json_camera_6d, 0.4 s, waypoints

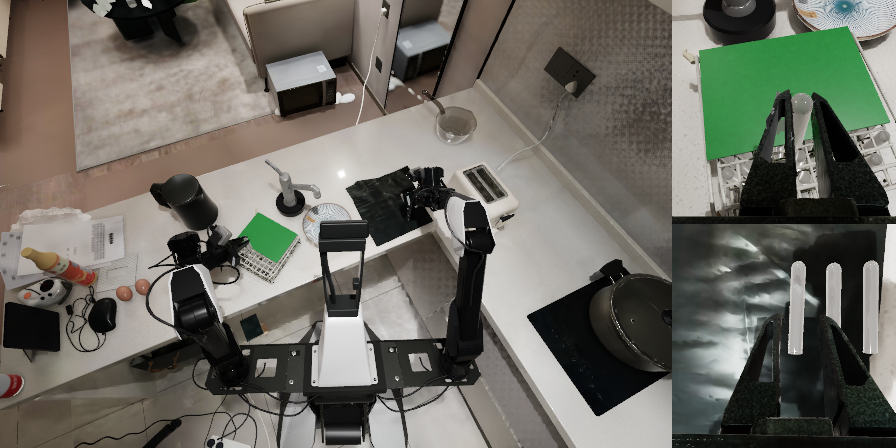R 275 -99 1149, -19 -11 98, 95 -28 15, 20. L -278 50 960, 62 -39 68, 73 61 -31, 10. Camera 1042, 0 -46 -89
{"right": {"position": [0.275, -0.099, 1.149], "rotation": [-0.260, -0.953, -0.154, 0.946, -0.283, 0.154], "gripper": 0.020}, "left": {"position": [-0.278, 0.050, 0.960], "rotation": [0.294, -0.689, -0.662, 0.727, 0.611, -0.313], "gripper": 0.010}}

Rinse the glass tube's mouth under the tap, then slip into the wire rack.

{"right": {"position": [0.275, -0.099, 1.149], "rotation": [-0.262, -0.952, -0.159, 0.946, -0.286, 0.152], "gripper": 0.022}, "left": {"position": [-0.299, 0.069, 0.965], "rotation": [0.295, -0.683, -0.668, 0.719, 0.619, -0.316], "gripper": 0.000}}
